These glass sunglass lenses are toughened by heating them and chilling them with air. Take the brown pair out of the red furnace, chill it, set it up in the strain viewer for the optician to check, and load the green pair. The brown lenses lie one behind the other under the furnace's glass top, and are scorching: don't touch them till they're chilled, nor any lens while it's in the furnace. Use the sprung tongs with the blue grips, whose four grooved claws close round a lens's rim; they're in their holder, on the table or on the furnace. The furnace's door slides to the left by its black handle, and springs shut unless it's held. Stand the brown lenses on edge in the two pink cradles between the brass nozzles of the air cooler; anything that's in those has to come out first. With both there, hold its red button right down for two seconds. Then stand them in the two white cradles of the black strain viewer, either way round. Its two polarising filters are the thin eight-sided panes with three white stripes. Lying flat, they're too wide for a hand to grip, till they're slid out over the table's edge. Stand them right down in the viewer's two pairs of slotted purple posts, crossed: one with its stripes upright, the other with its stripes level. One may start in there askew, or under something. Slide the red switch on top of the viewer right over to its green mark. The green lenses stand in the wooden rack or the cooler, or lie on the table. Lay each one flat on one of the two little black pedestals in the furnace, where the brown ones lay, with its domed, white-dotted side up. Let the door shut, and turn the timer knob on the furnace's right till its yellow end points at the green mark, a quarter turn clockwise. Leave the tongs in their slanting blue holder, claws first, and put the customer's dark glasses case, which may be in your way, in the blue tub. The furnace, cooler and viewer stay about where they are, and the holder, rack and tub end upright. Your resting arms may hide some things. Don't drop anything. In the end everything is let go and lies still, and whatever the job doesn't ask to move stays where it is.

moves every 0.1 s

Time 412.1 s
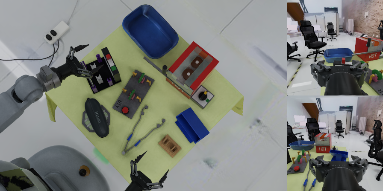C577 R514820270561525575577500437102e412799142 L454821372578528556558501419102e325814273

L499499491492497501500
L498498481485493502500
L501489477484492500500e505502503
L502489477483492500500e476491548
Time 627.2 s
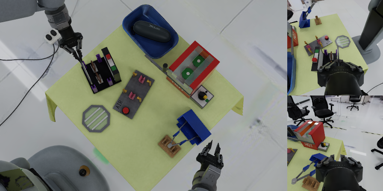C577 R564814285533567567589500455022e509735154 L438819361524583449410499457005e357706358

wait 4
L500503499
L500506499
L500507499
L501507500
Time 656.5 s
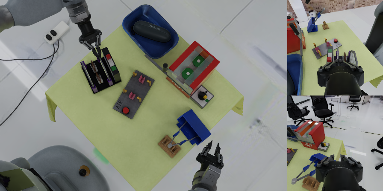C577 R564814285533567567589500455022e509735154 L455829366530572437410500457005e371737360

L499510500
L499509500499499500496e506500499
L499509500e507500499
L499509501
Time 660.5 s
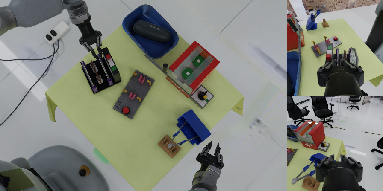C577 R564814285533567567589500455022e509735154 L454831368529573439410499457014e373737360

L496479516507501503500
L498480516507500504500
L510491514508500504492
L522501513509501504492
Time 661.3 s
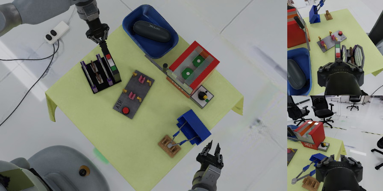C577 R564814285533567567589500455022e509735154 L462828373524584451410500456000e379730359

L507502485e506490498
L502501492
L503500491
L504500491
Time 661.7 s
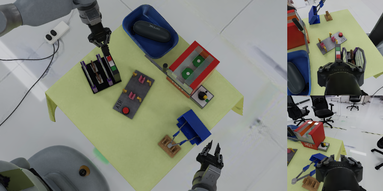C577 R564814285533567567589500455022e509735154 L463828370523584451410500456000e380728358

L504499490
L502500494
L502500495
L503500494
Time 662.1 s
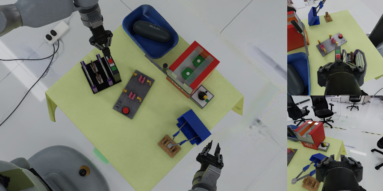C577 R564814285533567567589500455022e509735154 L464828367523584451410500457000e380727358

L503499493e504493498
L503499492e505492498
L502500494
L501500496
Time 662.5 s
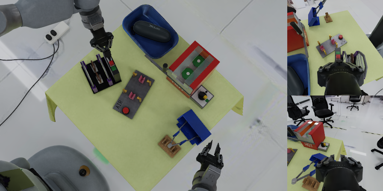C577 R564814285533567567589500455022e509735154 L465828366523584451410500456000e380724358

L501500498
L501499498
L501499498
L501499498
L501500498
L501500498
L501500498
L501500498
L501500498
L496486504500501501514
L492472509500501501508
L483466512501499499530
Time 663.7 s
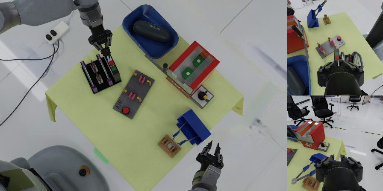C577 R564814285533567567589500455022e509735154 L463821367522584451409499458011e378721358

L471468511501499499525
L464471506500500500540
L466471503500500501533
L479484503500500501522
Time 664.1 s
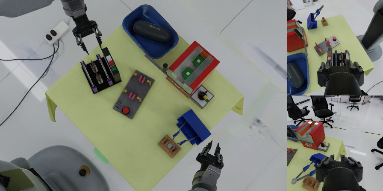C577 R564814285533567567589500455022e509735154 L451809369523584451410499457054e365713359

L493496501500500500508
L498502500
L498501502
L497501503
L497501503
L497501503
L498501503
L498501503
L498501502
L498501502
L499501502
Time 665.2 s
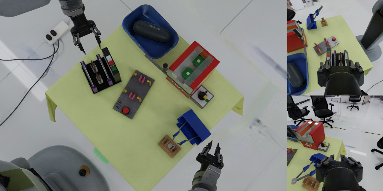C577 R564814285533567567589500455022e509735154 L450809369522584451410499457059e364713359

L499500502
L499500502
L499500502
L499500502
L499500502
L499500502
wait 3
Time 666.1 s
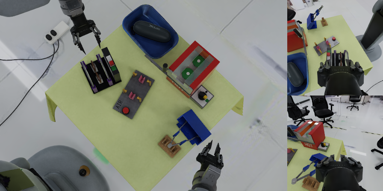C577 R564814285533567567589500455022e509735154 L450809369523584451410499457059e364713359

hold
hold
hold
hold
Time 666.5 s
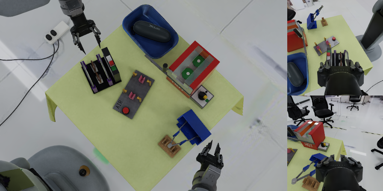C577 R564814285533567567589500455022e509735154 L450809369523584451410499457059e364713359

hold
hold
hold
hold
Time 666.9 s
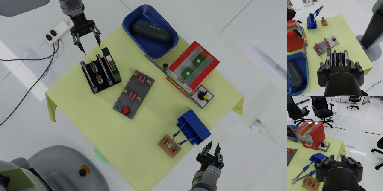C577 R564814285533567567589500455022e509735154 L450809369523584451410499457059e364713359

hold
hold
hold
hold
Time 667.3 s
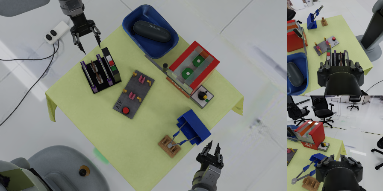C577 R564814285533567567589500455022e509735154 L450809369523584451410499457059e364713359

done
